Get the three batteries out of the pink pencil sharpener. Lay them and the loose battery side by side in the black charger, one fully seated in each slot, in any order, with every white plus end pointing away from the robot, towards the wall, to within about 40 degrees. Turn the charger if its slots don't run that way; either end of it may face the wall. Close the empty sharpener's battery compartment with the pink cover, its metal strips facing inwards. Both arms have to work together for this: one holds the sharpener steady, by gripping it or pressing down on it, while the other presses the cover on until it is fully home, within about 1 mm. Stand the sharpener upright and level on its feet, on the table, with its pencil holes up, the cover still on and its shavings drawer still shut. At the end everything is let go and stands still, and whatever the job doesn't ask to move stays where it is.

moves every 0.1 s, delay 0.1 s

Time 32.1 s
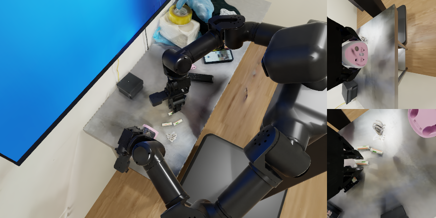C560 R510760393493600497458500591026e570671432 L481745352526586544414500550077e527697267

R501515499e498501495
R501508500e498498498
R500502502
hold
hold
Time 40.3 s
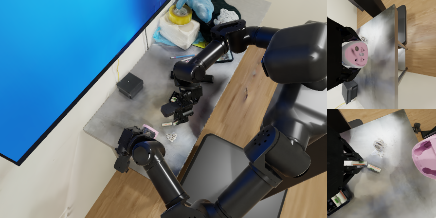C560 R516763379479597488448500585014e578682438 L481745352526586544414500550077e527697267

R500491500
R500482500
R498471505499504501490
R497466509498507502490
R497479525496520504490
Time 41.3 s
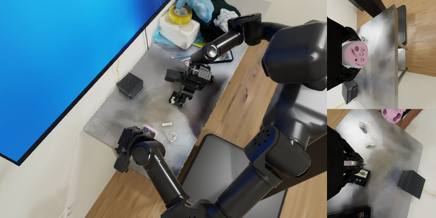C560 R515751402460591494516514598014e601690456 L481745352526586544414500550077e527697267

R504506531494523504490e533521502
R504510519496510501490
R501505511499504500490
R500501506
hold
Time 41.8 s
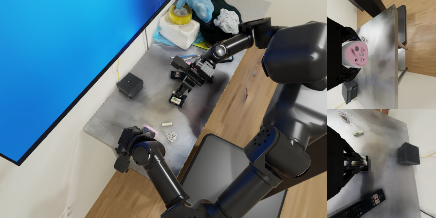C560 R516753414454589499543523588014e614697458 L481745352526586544414500550077e527697267

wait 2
R500505500
R500510500500502500490
R503511497
R505509495
R505505496499499498490
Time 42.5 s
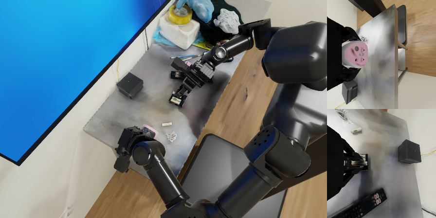C560 R517756415454589501545522587014e614698458 L481745352526586544414500550077e527697267

R505503496498499497490
R503502498497498494490
R502502499496497491490
R499501501496498491490
R499501501497498493490
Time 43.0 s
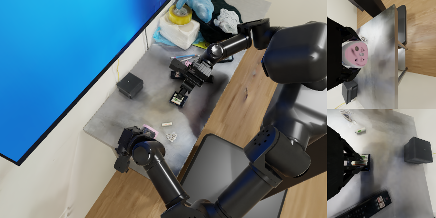C560 R519758413465593493545523587014e612697458 L481745352526586544414500550077e527697267

R499500501499499496514
R500500501500499499508
R500500499500499500506
hold
hold
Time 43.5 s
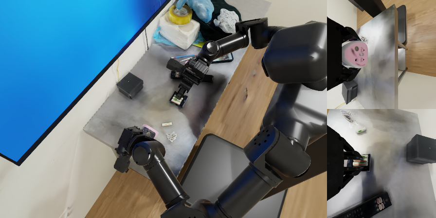C560 R518758413468594492544523587021e609695457 L481745352526586544414500550077e527697267

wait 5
R500492498
R499484497500499500500
R492484482503491500500
R487488469506484500500
R482494448509474499500
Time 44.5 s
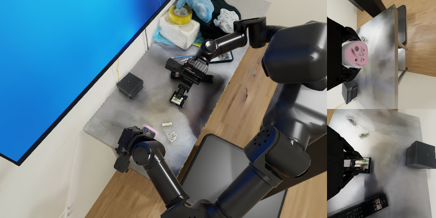C560 R517754409470595492537519591021e604693455 L481745352526586544414500550077e527697267

R477498439511469499500
R477498439511470499506
R479498446510473499506
R484500462507483499500
R489502476504493500500
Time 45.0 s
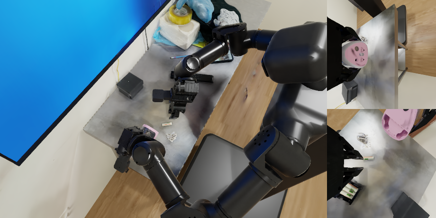C560 R507753379476597495487501599026e579686436 L481745352526586544414500550077e527697267

R495503491
R499501497
hold
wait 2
R498506499
R497513499
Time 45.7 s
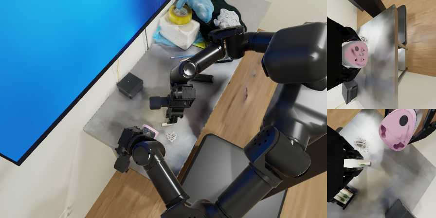C560 R505754377476597497485500599026e575684431 L481745352526586544414500550077e527697267

R497517499
R497519498
R497516498
R498514498
R499508499
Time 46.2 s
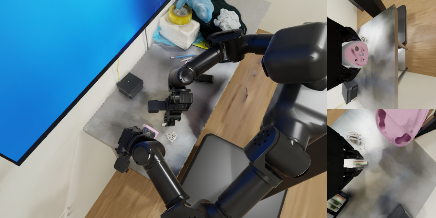C560 R503762377476597497485500599026e574686428 L481745352526586544414500550077e527697267

R501503499
hold
hold
R500501499500500500474
R500501499500500500474
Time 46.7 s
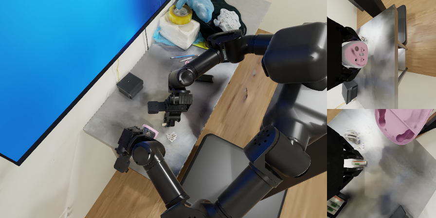C560 R503763377476597497485500599022e574686427 L481745352526586544414500550077e527697267

R500501499500500500484
R500501500500500500488
R500501500500500500487
R500500500500500500487
R500492500
R500484500
R500472501500497501490
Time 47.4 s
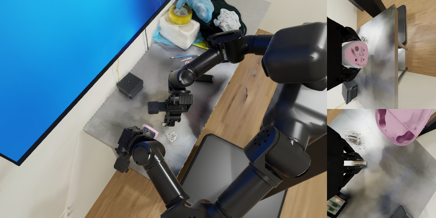C560 R503762376476597497485499599014e574685428 L481745352526586544414500550077e527697267

R499464504500494501490
R501474512502480503490
R503487520504468505490
R506494528506460505490
R508495529506454505490
